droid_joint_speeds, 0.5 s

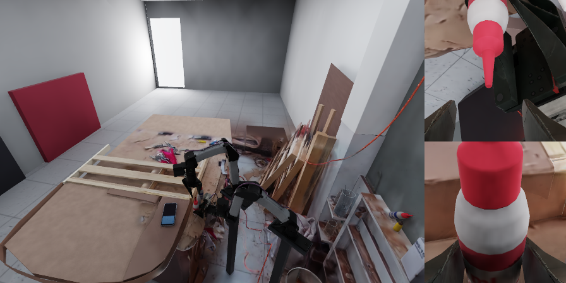R joints 119 146 65 80 1 0, -279 310 42, -47 88 0, 88 47 0, 37. L joints 152 99 85 -77 0 75, -279 312 175, 2 -2 -100, 97 -24 2, 44. Camera -801 -405 1064, 59 63 -50, 73 -68 0

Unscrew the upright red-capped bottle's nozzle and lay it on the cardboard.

[0.00, 0.00, 0.00, 0.00, 0.00, 0.00, 1.00, -0.01, 0.03, -0.28, 0.31, 0.00, -0.01, 0.50]
